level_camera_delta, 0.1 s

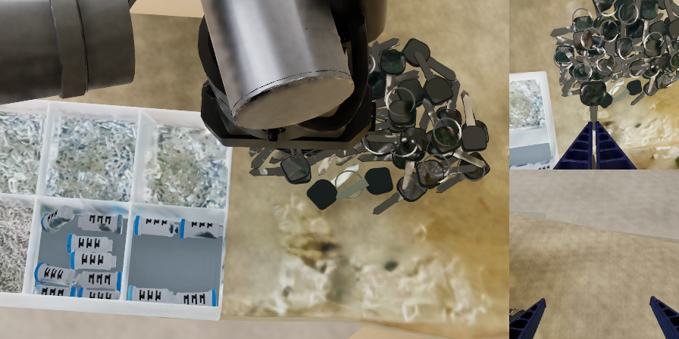R 345 708 373, -17 57 81, 98 -1 21, 103. L 81 764 236, 17 98 6, 98 -17 -6, 6. Camera 854, 6 96 27, 100 -6 0

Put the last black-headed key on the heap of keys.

L518519521506499496494
